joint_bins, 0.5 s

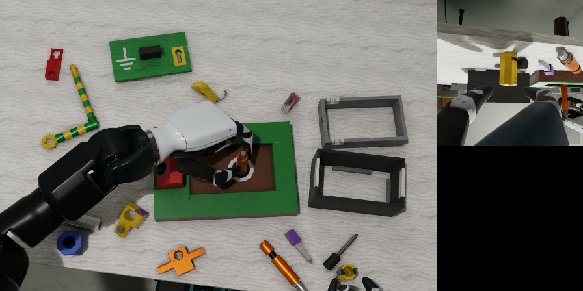R joints -20 -70 56 -46 -125 -13 11, 326 -190 72, 85 13 -50, -17 99 -3, 39, tips -6 63 201, 1 117 198, -12 80 139, -35 88 135, -57 99 133. L joints -57 29 -48 16 9 -12 -24, 493 -2 84, -33 -62 -71, 85 -53 7, 16, tips -15 90 186, -7 160 172, 5 111 123, 28 117 119, 51 127 115. Camera 196 -3 1006, 33 5 -94, 14 -99 0

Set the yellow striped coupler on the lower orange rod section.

129 130 131 138 122 135 119 119 128 128 128 128 128 128 128 128 128 128 128 128 128 128 128 128 128 128 128 128 128 128 0 128 128 128 128 128 128 128 128 128 128 128 128 128 128 128
